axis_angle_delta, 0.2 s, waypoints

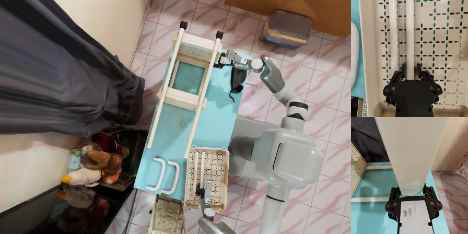R 434 -446 164, 93 -1 -37, -1 -100 0, 48. L 290 301 30, 17 -44 -88, -98 -20 -9, 29. Camera 532 -1 1648, 2 -4 -100, -96 -26 -1

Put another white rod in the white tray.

right rotation: -0.08 -0.22 0.97 0.3; gripper: 0.4
left position: 0.1 0.0 2.4; rotation: 0.95 0.13 0.27 0.1; gripper: 3.0
